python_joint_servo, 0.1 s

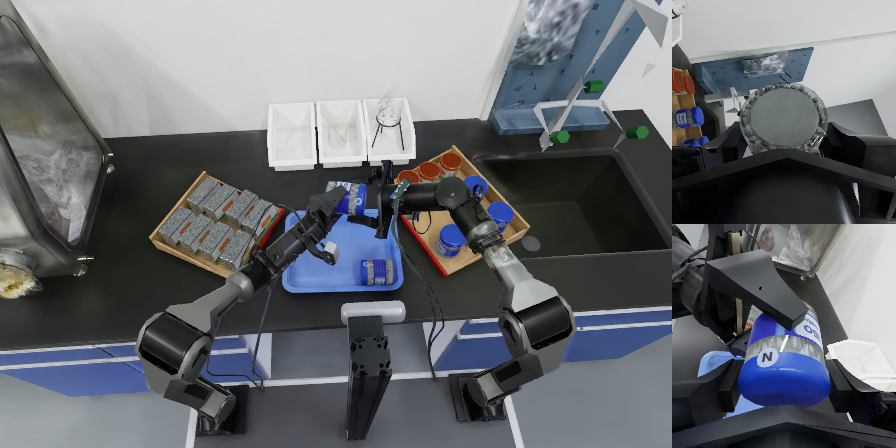R joints 18 91 -84 55 53 85, 352 -28 326, 35 80 -48, 90 -16 40, 70. L joints -30 90 -48 26 -51 75, 352 4 328, 62 -76 20, -22 7 97, 67. Camera -174 33 1032, 55 -2 -83, -5 -100 -1
right.servo_j([0.319, 1.584, -1.461, 0.952, 0.924, 1.483])
right.gripper.move(0.070)
left.servo_j([-0.525, 1.568, -0.846, 0.459, -0.897, 1.308])
left.gripper.move(0.067)

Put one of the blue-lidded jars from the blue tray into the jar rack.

right.servo_j([0.319, 1.585, -1.462, 0.952, 0.925, 1.486])
right.gripper.move(0.053)
left.gripper.move(0.085)
